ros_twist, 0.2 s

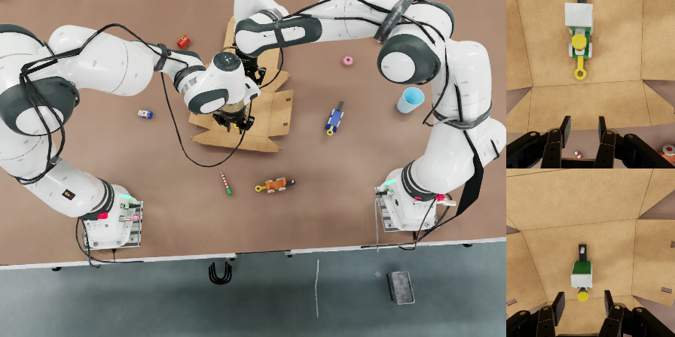R 380 25 123, -32 9 -94, -27 -96 0, 55. L 226 67 107, -7 1 -100, -29 -96 1, 41. Camera -255 16 1139, 31 0 -95, -6 -100 -1

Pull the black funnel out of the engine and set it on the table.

right_twist: {linear: {x: 0.000, y: -0.002, z: 0.002}, angular: {x: 0.00, y: 0.00, z: 0.00}}
right_gripper: {position: 0.056}
left_twist: {linear: {x: 0.045, y: -0.010, z: 0.005}, angular: {x: -0.17, y: -0.68, z: -0.01}}
left_gripper: {position: 0.040}
